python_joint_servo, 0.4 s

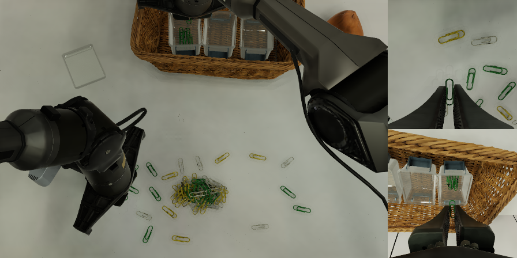R joints 37 141 -129 -12 61 36, 490 4 122, 37 9 -93, -7 100 6, 6. L joints -42 104 -46 2 36 -109, 204 119 46, 0 0 -100, 89 -46 0, 6. Camera -8 -1 724, 43 0 -91, -2 -100 -1
right.servo_j([0.644, 2.458, -2.246, -0.208, 1.069, 0.621])
right.gripper.move(0.006)
left.servo_j([-0.733, 1.811, -0.800, 0.037, 0.628, -1.896])
left.gripper.move(0.006)

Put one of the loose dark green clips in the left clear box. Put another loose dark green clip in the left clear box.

right.servo_j([0.619, 2.687, -2.475, -0.190, 1.080, 0.635])
right.gripper.move(0.000)
left.servo_j([-0.714, 1.804, -0.820, 0.052, 0.643, -1.851])
left.gripper.move(0.000)
